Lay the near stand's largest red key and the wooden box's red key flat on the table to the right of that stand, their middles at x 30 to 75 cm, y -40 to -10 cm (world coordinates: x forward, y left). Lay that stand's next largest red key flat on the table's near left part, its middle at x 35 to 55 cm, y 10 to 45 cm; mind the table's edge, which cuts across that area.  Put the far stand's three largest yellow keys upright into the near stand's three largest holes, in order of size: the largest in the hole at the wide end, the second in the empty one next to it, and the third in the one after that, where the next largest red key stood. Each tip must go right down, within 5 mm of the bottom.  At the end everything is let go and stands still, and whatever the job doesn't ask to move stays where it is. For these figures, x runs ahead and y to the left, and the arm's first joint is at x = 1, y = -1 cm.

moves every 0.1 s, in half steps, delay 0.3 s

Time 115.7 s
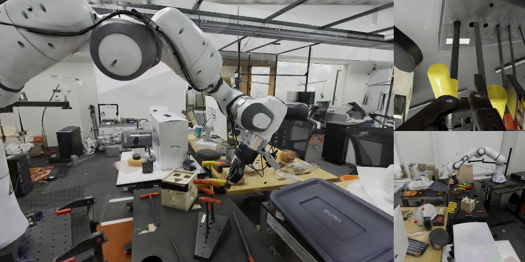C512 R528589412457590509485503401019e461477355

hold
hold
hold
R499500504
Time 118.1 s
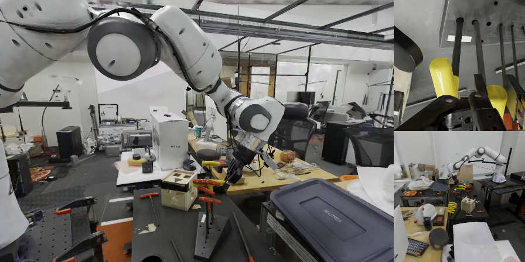C512 R526589413457590510489505401019e461477352

R510514510
R510510509
R508504502
R504500499
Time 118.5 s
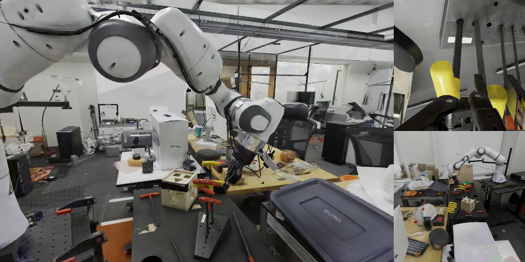C512 R526590414457590510487504401019e462478353

hold
hold
hold
hold
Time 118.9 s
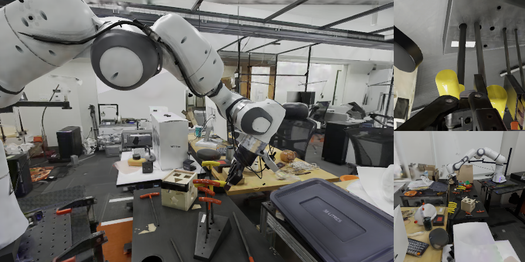C512 R528591414457590510485504401019e462481353

hold
R498510500
R498520501498500500490
R496528501496502499490
R496536501496504499490
R496540501496506499490
R496544499496508499490
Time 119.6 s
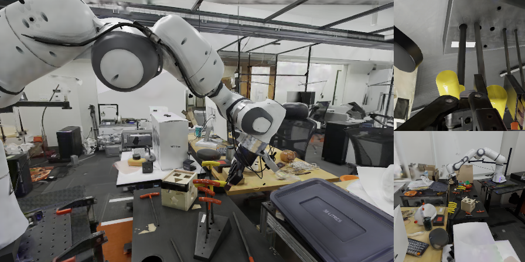C512 R528591414457590510485504401019e462481353

R494548499496508499490
R494552499496510499490
R494554499498510500490
R495554497498510500490
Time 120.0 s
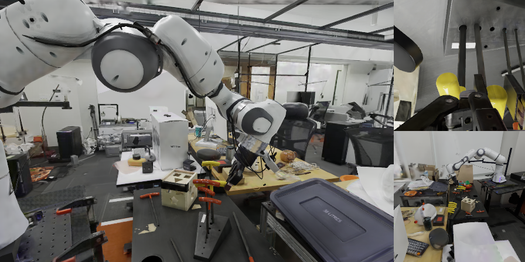C512 R528591414457590510482503402019e463482353

R499538496499506498490
R503516495
R507502496
R510494494
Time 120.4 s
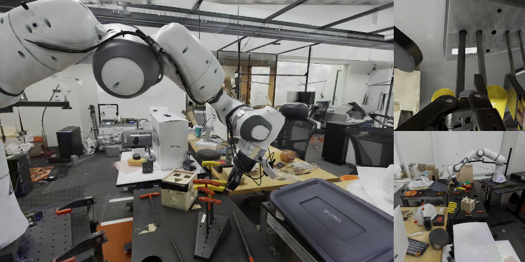C512 R527598415456589511478501402019e463484353

R510494494
R510494494
R509494496
R507494496
R505494497
R500494498
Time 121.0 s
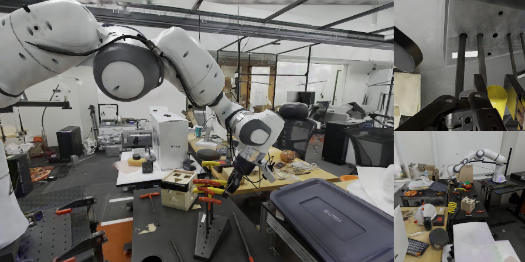C512 R527599414456589512477501403019e463486353

R496494499
R494498501
R492500500
R492502500
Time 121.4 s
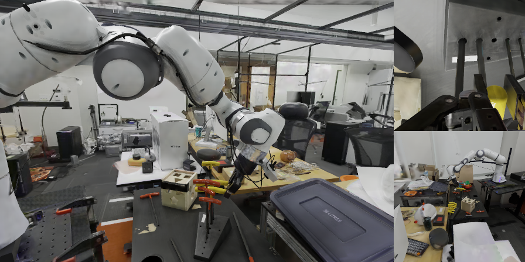C512 R528599414458590511477501403019e463485353

R492502498
R492502500
R494500501
R496500499
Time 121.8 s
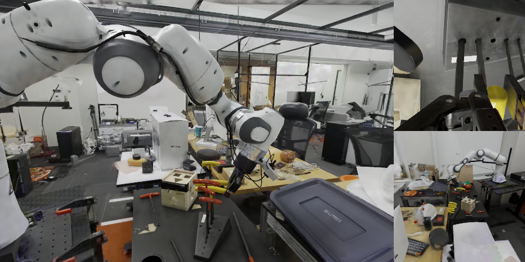C512 R528599414458590511477501403019e463484354

hold
hold
R498498500501500502514
R498498500500500502507
R498498500500500502507
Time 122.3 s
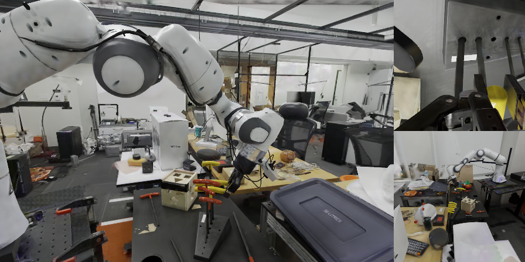C512 R528599414458590511477501403019e463484354

hold
hold
hold
hold
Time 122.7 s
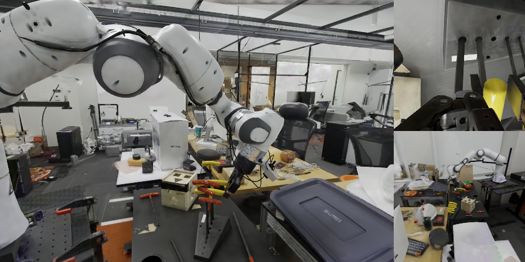C512 R528599414458590511477501403025e463484353

hold
hold
hold
hold
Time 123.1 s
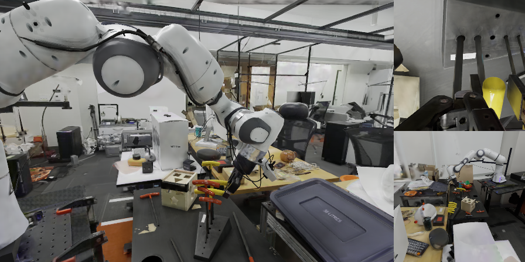C512 R527599414457590511477501403025e463484353

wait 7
R500504502
R500504500
R500504500
R500504500
R500504500
R509488498
R517470496
R523446497
R527430498500504500500
R504420509500512500500
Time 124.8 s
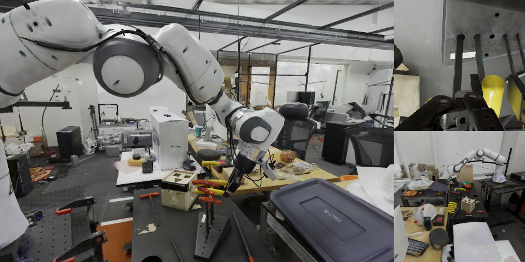C512 R528598414457590511477500403025e463484354

R481414520498520501500
R445400534497532503500
R416388542493540504500
R398376548491548504500
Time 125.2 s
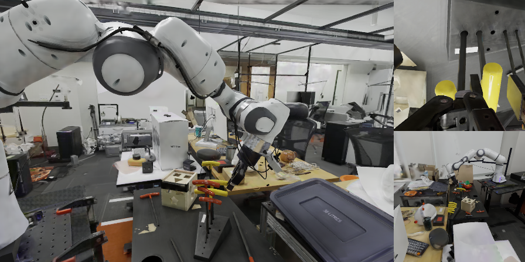C512 R531589415458590512473501404025e462482353

R389370546489556504500
R385372545485572505500
R386378541481584504500
R391392536476594505500
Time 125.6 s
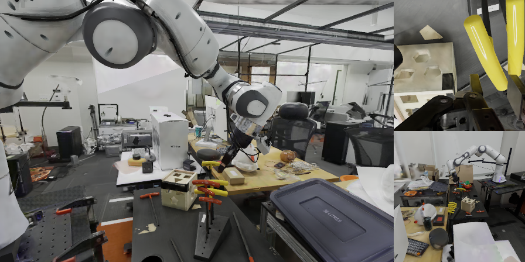C512 R523573426457588521454498411025e458468352

R398400532475598502500
R412418527475602500500
R427432522476604498500
R438444520476606497505
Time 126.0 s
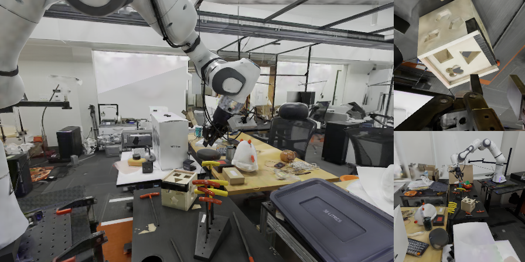C512 R509554439462587532423489438025e447449351

R446450520477606495505
R456458521479606491506
R467464519480606487500
R476470517481608483500
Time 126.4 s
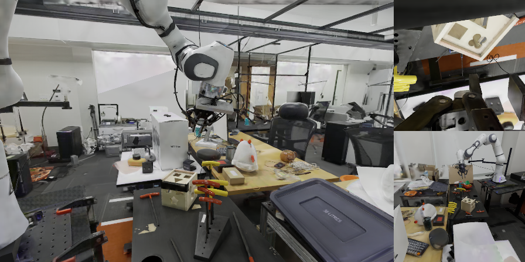C512 R499542449477590538403481485028e432434353

R486476509482598481500
R492482500488576483500
R498486501490572481505
R505492495494556482505
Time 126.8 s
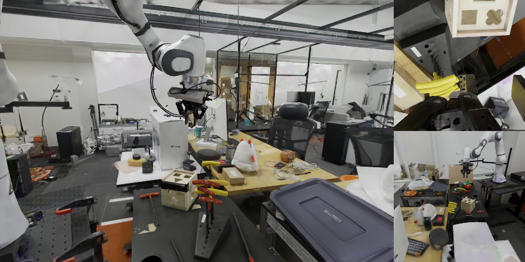C512 R493537457498594535408484537033e420427357

R508494500494560482500
R506494501498552483500
R504496509498556481500
R506494510498548481500
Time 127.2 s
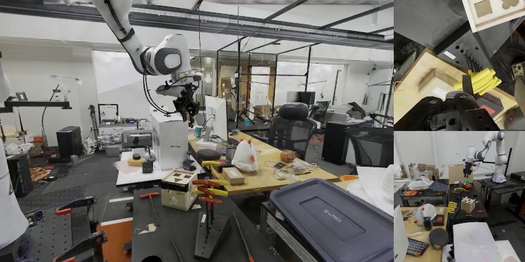C512 R491535461514595527426492567038e414425360

R506496520499556479500
R510494519500546484500
R514506528498558481506
R520516539499568477506
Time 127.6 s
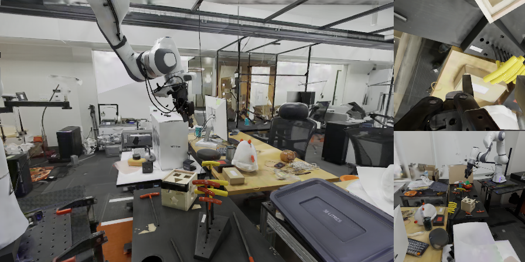C512 R491536463526595519444498583038e413426363

R524528549500572475507
R524536557500570473500
R530550564505558477505
R539562571507546477500
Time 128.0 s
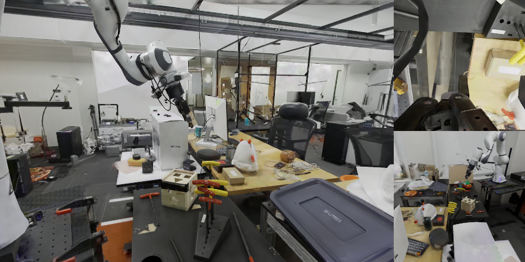C512 R491535466538592510470503595044e411427367

R547586581515530481506
R553606590519520482500
R553628599522510485500e532606600
R549644608526502485500e530620601
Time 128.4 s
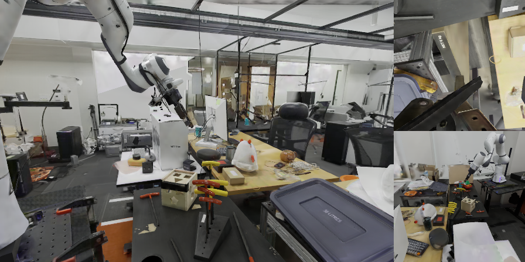C512 R492542476550587497504501600049e414435380

R543650608524498485500
R535650607522498485500
R526636599517496488500
R522622593515496489500
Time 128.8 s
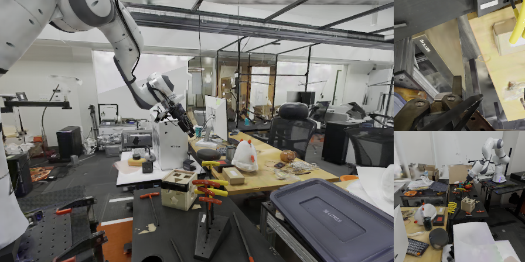C512 R497560488555583502512490599053e419448393

R518600582512494491500
R518582574510494492500
R517560559508494492500
R517546549506494493500
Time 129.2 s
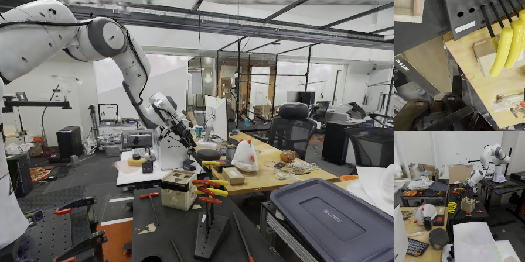C512 R498581500558581507513483598053e421466404

R515526534506494493500
R513512524503494495500
R511504515503496495500
R510500510503496495500
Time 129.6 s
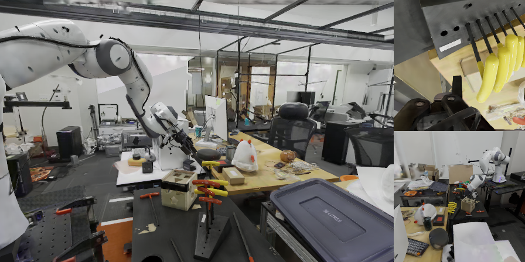C512 R499591506559580509512480597053e422477408

R509500506501496496500
R507502506501496496500
R505504505
R503504505
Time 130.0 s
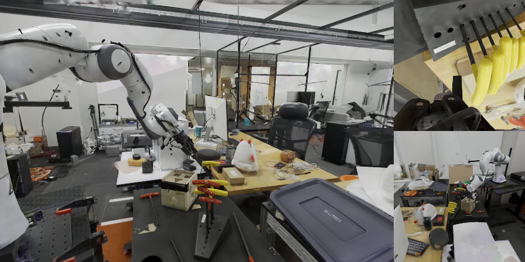C512 R499591508560580510512479597053e422480409

R501504502
hold
hold
hold
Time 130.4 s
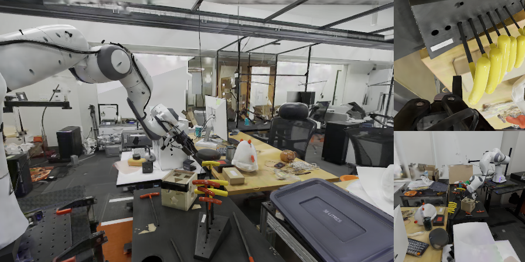C512 R500592509561579511510479597053e422481409

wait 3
R508510500501500502500
R518522500501500504500
R532540503501500506500
R544556506500500508500
R545562508500498508500
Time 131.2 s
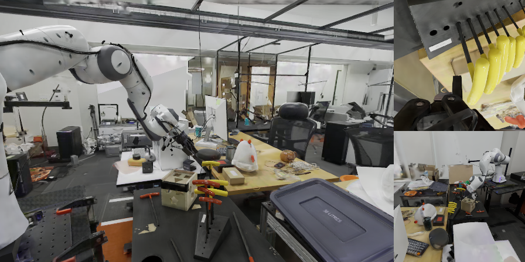C512 R501592509561578511510478597053e422482409

R542564512500498508500
R533554516500498508500
R525544516501498506500
R515528514501498506500
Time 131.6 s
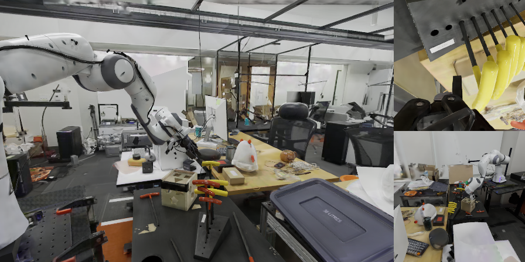C512 R506598508561578511511478597053e425489409

R508516510501498506500
R503508507500500508500
R501504504498500508500
R500504502498500508460
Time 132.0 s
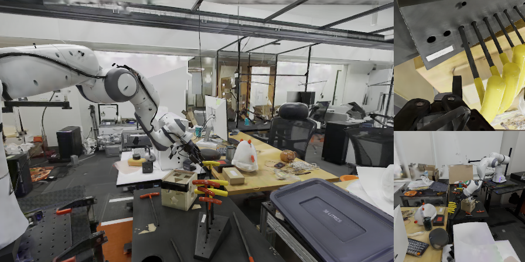C512 R510604510561578512510477597053e427498409

R500506498498500508460
R501506496497500505460
R501504494497500503460
R499502496496500501470
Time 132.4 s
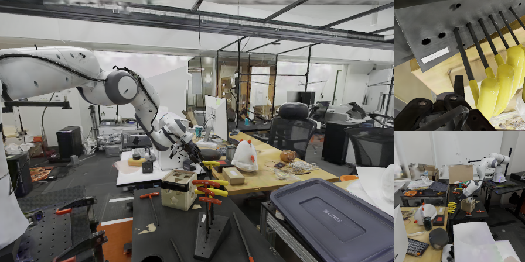C512 R510604511561579513510476597050e427499409

R497506493496500501479
R496508493498500501486
R497508493498500501486
R497506493498500501486
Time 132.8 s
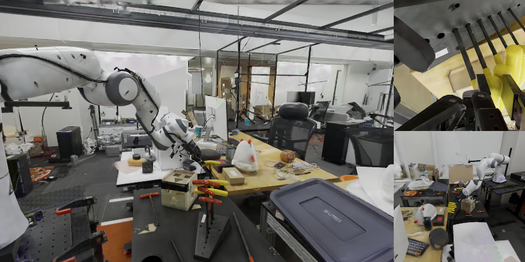C512 R511603511559580513510477597014e428500408

R497506493
R497506493
R499506494
R499506494
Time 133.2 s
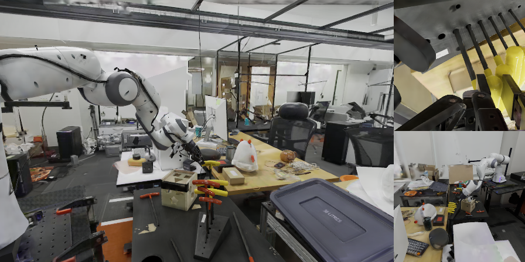C512 R510604511558580513510477597014e427500408

R499506494
R499506494
R499506494
R499506494
R499506494
R499506494
R499506494
R499506494
R501506494
R501506494
R501506494
R501506494
R501506494
R498486491
R496468489
R495434487
R493402486
R481364475
R469334464
R453314446498500500490
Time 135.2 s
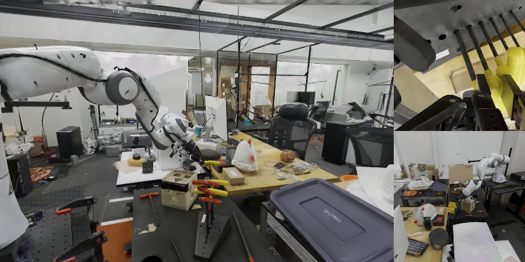C512 R510603510558581512510478597014e428497408

R438306430
R432304412494500501490
R431306400494500501490
R436310385492500500490
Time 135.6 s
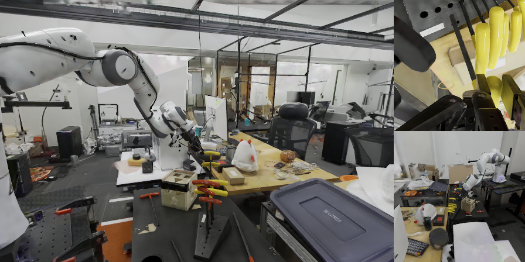C512 R509586509558581512511478597014e427481406

R445316374491498502490
R456324361489496504490
R464332354488492506490e436344370
R476344345488484507490
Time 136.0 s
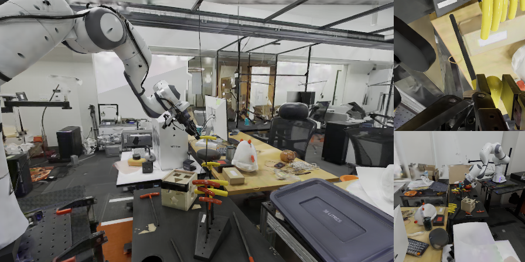C512 R503561500557582509511482598014e422456398

R486354339488476509490
R500370330490460510490
R511384326491448512490
R518410342497442512490
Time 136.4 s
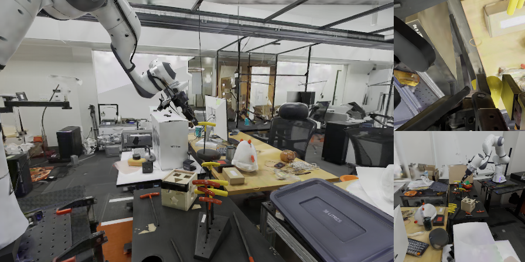C512 R500542485554584505508489599014e416439385

R517434375502450509490
R515448393505450505490
R510458420505456503490
R515464426507454504490
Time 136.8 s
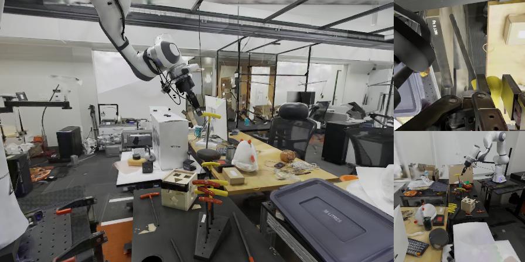C512 R504527462544589508487497599014e411427367

R520466433508458500490
R532468425510456500490
R533468430509460498490
R538476423511456498490
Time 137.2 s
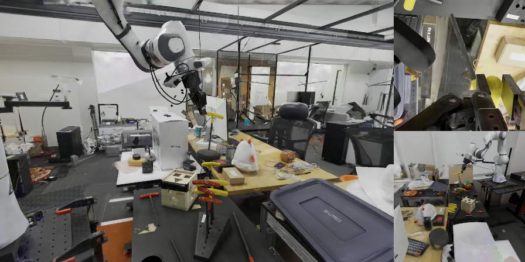C512 R508525447532593519460495592014e408423358

R532478432509462496490
R539486421508454500490
R534484434507462497490
R549494423510450500490
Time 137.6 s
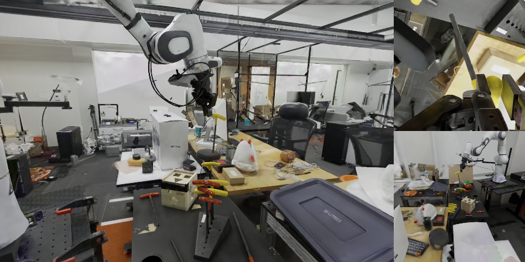C512 R512525438523593528442490581014e408422355

R565504412512438501490
R582524404516426502490
R598540395516422502490
R603560401518420500490
